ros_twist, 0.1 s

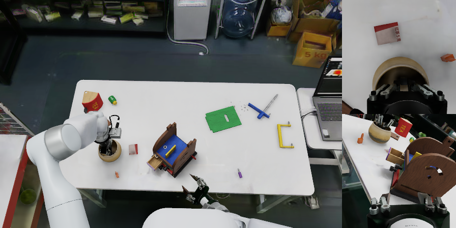R 371 -50 85, 69 52 -51, 73 -53 44, 61. L 512 320 22, -7 0 -100, -100 5 7, 16. Camera 48 -13 1338, 46 3 -89, 3 -100 -2

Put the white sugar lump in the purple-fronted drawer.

right_twist: {linear: {x: 0.000, y: 0.000, z: 0.000}, angular: {x: 0.00, y: 0.00, z: 0.00}}
right_gripper: {position: 0.062}
left_twist: {linear: {x: 0.008, y: 0.005, z: 0.016}, angular: {x: 0.00, y: 0.00, z: 0.00}}
left_gripper: {position: 0.010}
